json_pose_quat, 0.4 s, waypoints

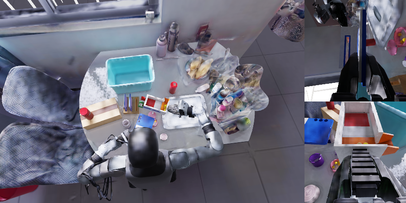R 287 -144 172, 32 88 -34, 94 -35 -1, 22. L 187 39 152, 47 -87 -13, 2 16 -99, 8. Camera -21 -20 1068, 37 -2 -93, -8 -100 -1
{"right": {"position": [0.287, -0.144, 0.172], "rotation": [0.333, -0.674, -0.464, -0.468], "gripper": 0.022}, "left": {"position": [0.187, 0.039, 0.152], "rotation": [0.189, -0.149, 0.736, -0.633], "gripper": 0.008}}

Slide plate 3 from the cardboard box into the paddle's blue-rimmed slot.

{"right": {"gripper": 0.000}, "left": {"position": [0.189, 0.032, 0.167], "rotation": [0.187, -0.143, 0.726, -0.646], "gripper": 0.000}}
